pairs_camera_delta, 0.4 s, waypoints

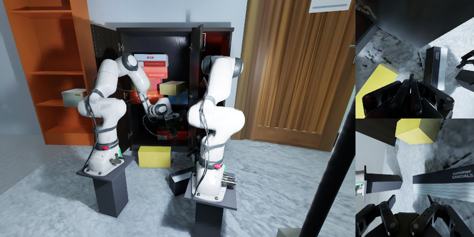R 94 296 1173, -73 67 15, 65 60 46, 86. L -21 168 1373, 28 94 19, 49 3 -87, 1. Camera 921, 1 -94 -33

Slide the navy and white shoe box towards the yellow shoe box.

R: position x=+16 y=+27 z=+0 rotation rx=+1.9 ry=+2.3 rz=+2.5 grip=+1 | L: position x=+18 y=+39 z=+0 rotation rx=-2.0 ry=+4.9 rz=-0.4 grip=-1
